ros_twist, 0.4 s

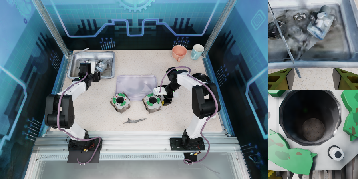R 278 -159 66, -16 47 -87, 95 33 0, 72. L 441 285 124, 74 1 -67, -3 -100 -4, 51. Camera -169 2 960, 50 1 -86, 0 -100 -1

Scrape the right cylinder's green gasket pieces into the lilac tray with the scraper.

right_twist: {linear: {x: 0.000, y: 0.000, z: 0.000}, angular: {x: 0.00, y: 0.00, z: 0.00}}
right_gripper: {position: 0.047}
left_twist: {linear: {x: -0.086, y: -0.075, z: 0.003}, angular: {x: 0.01, y: 0.05, z: -0.33}}
left_gripper: {position: 0.050}
